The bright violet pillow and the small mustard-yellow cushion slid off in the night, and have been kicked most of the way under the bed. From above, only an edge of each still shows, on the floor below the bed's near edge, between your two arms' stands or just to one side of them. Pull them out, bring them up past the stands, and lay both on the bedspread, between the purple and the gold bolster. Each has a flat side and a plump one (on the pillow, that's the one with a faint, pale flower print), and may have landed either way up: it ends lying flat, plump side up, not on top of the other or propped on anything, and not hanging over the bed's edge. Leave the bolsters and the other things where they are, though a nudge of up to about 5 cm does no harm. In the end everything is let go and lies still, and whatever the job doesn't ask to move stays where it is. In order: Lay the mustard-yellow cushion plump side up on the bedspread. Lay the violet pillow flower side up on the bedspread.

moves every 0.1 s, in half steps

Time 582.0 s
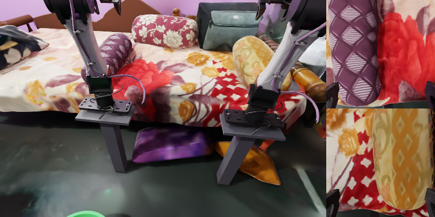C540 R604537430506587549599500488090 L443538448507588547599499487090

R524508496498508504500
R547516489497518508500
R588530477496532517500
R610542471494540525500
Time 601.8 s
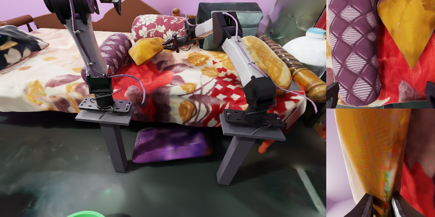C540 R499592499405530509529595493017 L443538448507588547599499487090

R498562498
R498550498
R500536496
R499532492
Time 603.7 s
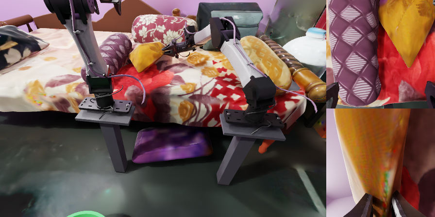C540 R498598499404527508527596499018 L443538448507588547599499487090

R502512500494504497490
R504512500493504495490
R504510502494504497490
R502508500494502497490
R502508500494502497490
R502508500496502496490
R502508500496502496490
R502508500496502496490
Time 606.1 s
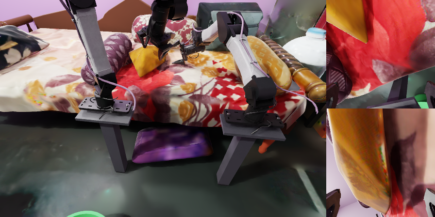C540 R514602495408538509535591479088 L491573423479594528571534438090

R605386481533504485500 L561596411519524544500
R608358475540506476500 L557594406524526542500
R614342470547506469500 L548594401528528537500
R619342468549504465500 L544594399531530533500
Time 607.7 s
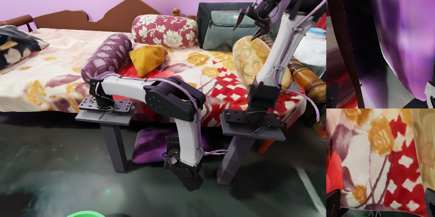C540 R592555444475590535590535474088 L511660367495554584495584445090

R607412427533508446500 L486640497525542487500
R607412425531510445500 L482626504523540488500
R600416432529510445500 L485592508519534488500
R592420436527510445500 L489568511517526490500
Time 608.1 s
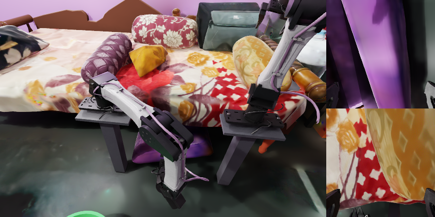C540 R608545426501592538593514466088 L508683365513549586491587452090

R574432458525506453500 L493528515516518494500
R560442476524502459500 L498504516514510497500
R541452506525498471500 L494488519514508501500
R527458527526494479500 L492486519514506503500
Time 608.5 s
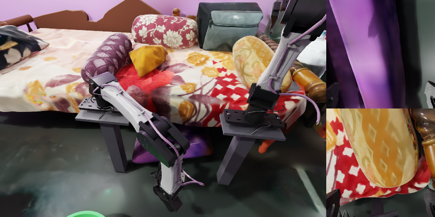C540 R614542416515592537592500461088 L509687364518548586492588452090

R518460540527492485500 L490486519514506503500
R514460543529492487500 L490486519513504505500
R515458545529492487500 L488488519513504505500
R515458545529494489500 L486490518511502505500
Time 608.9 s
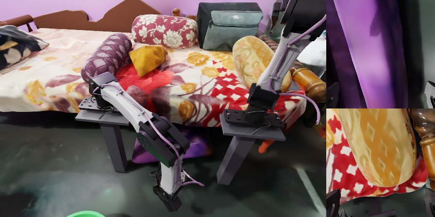C540 R615542416516592536593499463088 L509686365520546587492589455090

R515458545529494489500 L485492516509502505500
R514460543527496489500 L489496509504500504500
R514464539525496489500 L496498502
R513470533521498492500
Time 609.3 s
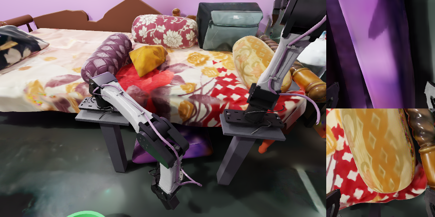C540 R615540419518589543593499464088 L507685367520543588490590458090

R511476525516498494500
R508484517510500495500
R505492510506500497500
R502498504
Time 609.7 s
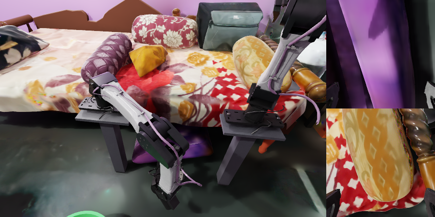C540 R617537421520585548593499465088 L507685367520543588490590458090

hold
R500504498
R500504498
R500504498
R500504498
R500504498
R500504498
R500504498
R500504498
R500504498
R500504498
R500504498 L506516518506500499500
R498504498 L510532537512500499500
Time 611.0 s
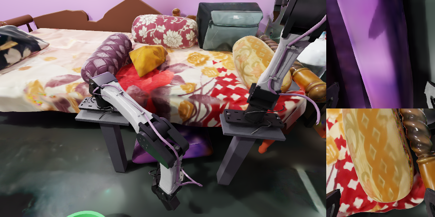C540 R617537422520585549593499464088 L509686366520544587491590457090

R498504498 L512542561518500498500
R498504498 L505538586524502502500
R500504498 L503518590522504504500
R498504498 L512500577519506504500
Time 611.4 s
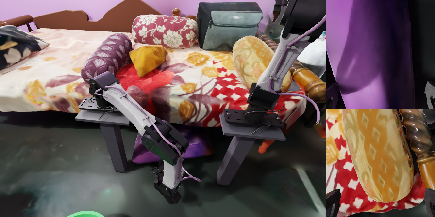C540 R617537422520585549593499464088 L509693377518538591493593463090

R498504498 L523492564510508501500
L530494557506508499500
L533492545504508498460
L545490528501510494460
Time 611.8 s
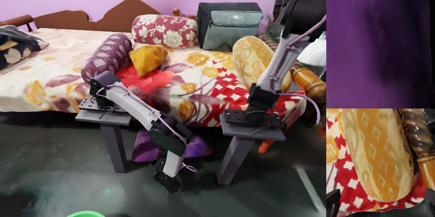C540 R617537421519586548593499464088 L507694388515536592490593465076

L549486507501510490460
L546486499503512492460
L542486494503510494460
L540486494503510494460
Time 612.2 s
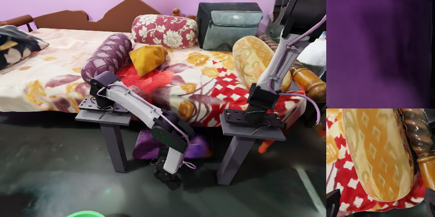C540 R617537421519586548593499464088 L508694389516536592490593465067

L540484494503510494460
L539484492503510494460
L537484492504508496490
L535486490504506496490
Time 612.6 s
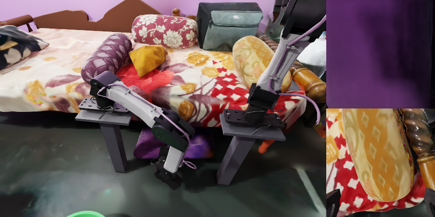C540 R617537421519586548593499464088 L509694390518536591490593465067

L527486491504506496490
L519488492504504496490
L510490497
L502492500
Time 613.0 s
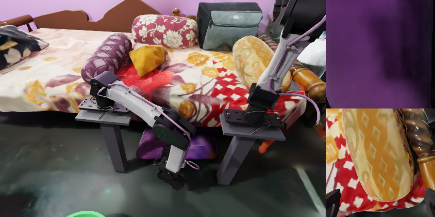C540 R617537421519586548593499464088 L513694389520537591491593465067

L498492502
L496492502
L494492505
L494492505
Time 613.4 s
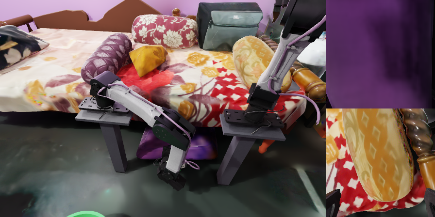C540 R617537421519586548593499464088 L513694388520537591492593464067

L494492505
L494492505
L494492505
L507476491498496498490
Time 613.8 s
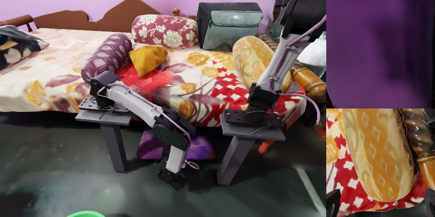C540 R617537421519586548593499464088 L513694388520536591493593464066

L520458478491492495490
L536436456479484490490
L546424437466476485460
L542416419454466481460
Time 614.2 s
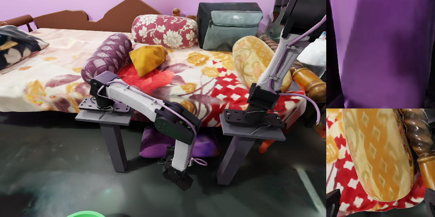C540 R617537421519586548593499464088 L520682382519541589502591458048

L529414409446458481460
L500422403437452488462
L479432396427448495476
L465424389425448498479
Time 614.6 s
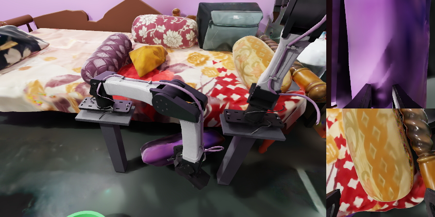C540 R617537421519586548593499464088 L526665368511560579520576439019

L458414386424448502481
L447402389426450507483
L435392396431456515483
L423382413438464522483
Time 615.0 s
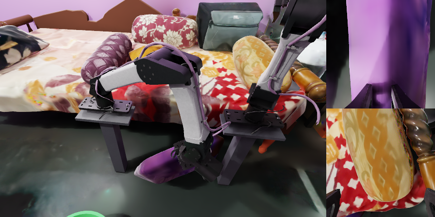C540 R617537421519586548593499464088 L523648352502583555537551422018

L412376428443470528490
L414392446451476529490
L419410456457480529490
L438450466468486525490
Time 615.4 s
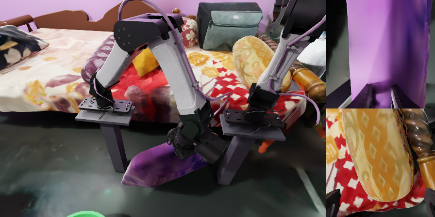C540 R617537421519586548593499464088 L516630347494592539543538418018

L453480471474490521490
L465498473480492518490
L471502473480492516490
L477500470479494514490
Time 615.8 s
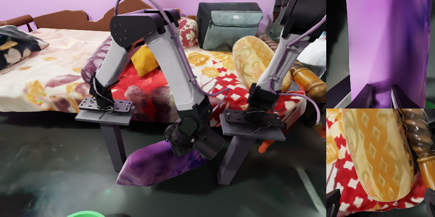C540 R617537421519586548593499464088 L513629347491592538543538418018

L479500470479494514490
L479500472479494514490
L481500474483494512490
L486498479485496510490
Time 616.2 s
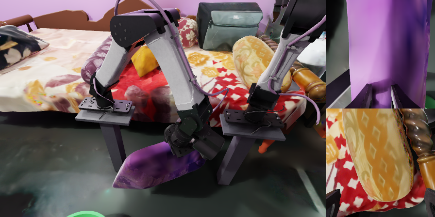C540 R617537421519586548593499464088 L512629345487593534543536417018

L490498483489498507490
L495498486490498505490
L497500490494498503490
L499500494
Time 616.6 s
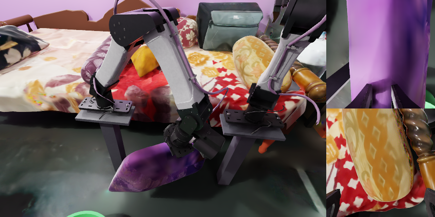C540 R617537421519586548593499464088 L510629343485594530543534416018

hold
hold
hold
hold
hold
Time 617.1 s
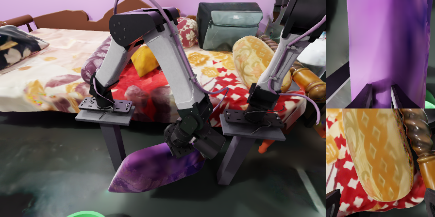C540 R617537421519586548593499464088 L510629343485594530544533416018

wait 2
L494472499494498499490
L485442495488498499490
L473398493478494496490
L459368490472492497490
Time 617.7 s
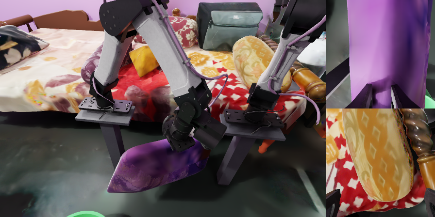C540 R617537421519586548593499464088 L510618341488597523545526415018

L445356495466488497490
L436356498464486498490
L428364501459484496490
L426368500457484496490
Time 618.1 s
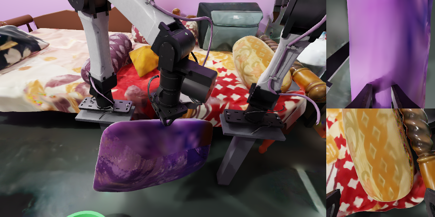C540 R617537421519586548593499464088 L501591343494600505550507414018

L427370497453482491490
L435370495448482487490
L439370490444480482490
L444368486439480476490
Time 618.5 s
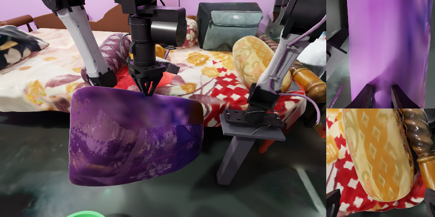C540 R617537421519586548593499464088 L487569349503599487557488419018

L450362481437478470490
L459350476432478463490
L471340473427476451490
L477332472424476443490
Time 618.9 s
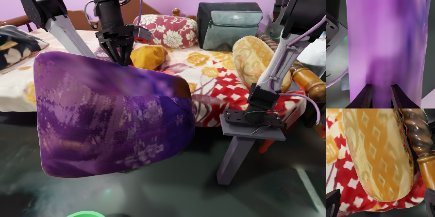C540 R617537421519586548593499464088 L471551355520593469564464432017

L481334476425472437490
L486330477429470433490
L502344482437462432490
L509356489445454437490
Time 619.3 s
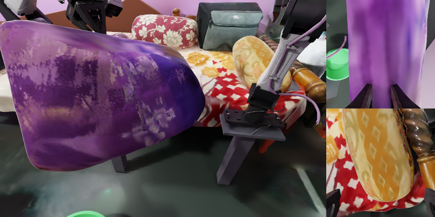C540 R617537421519586548593499464088 L461533360553574458562432460017

L528388501461446450490
L535412512478452458490
L563428522482450466490
L586434537489442469490
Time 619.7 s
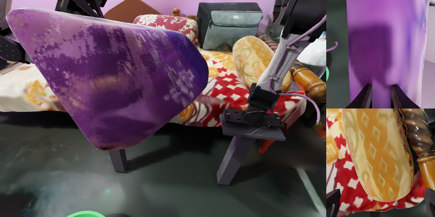C540 R617537421519586548593499464088 L462528365573565477564424487017

L617436563495440466490
L641438584502440464490
L664436610508448461490
L686418630515454450490
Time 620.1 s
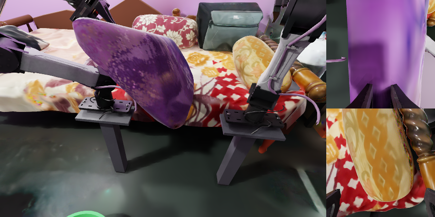C540 R617537421519586548593499464088 L468536376567574504573434518017

L696402653528470437490
L706390670537478426490
L715392699538476420490
L725402735540472420490
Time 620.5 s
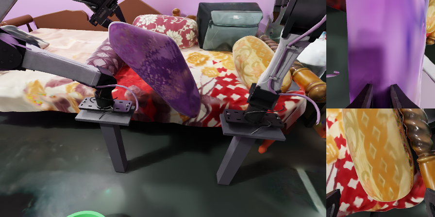C540 R617537421519586548593499464088 L475538383564576512571435526017

L734420768540474420490
L741436797542476417490
L746454827546480415490
L749472855549482411490
